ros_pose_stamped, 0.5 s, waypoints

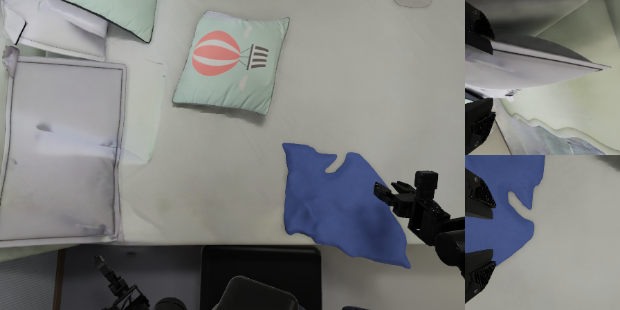R 387 -412 214, 50 14 -86, 6 -99 -12, 40. L 105 618 95, 76 63 15, 12 -37 92, 57. Camera 304 1 1337, 16 9 -98, 2 -100 -8
right_pose: {position: {x: 0.3866, y: -0.4118, z: 0.2143}, orientation: {x: -0.964, y: -0.013, z: -0.258, w: 0.068}}
right_gripper: {position: 0.0404}
left_pose: {position: {x: 0.1051, y: 0.6179, z: 0.0955}, orientation: {x: 0.383, y: 0.525, z: 0.735, w: 0.191}}
left_gripper: {position: 0.0571}

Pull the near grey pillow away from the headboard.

right_pose: {position: {x: 0.3867, y: -0.4120, z: 0.2142}, orientation: {x: -0.964, y: -0.013, z: -0.258, w: 0.067}}
right_gripper: {position: 0.0407}
left_pose: {position: {x: 0.0965, y: 0.6690, z: 0.0807}, orientation: {x: 0.351, y: 0.528, z: 0.752, w: 0.183}}
left_gripper: {position: 0.0577}
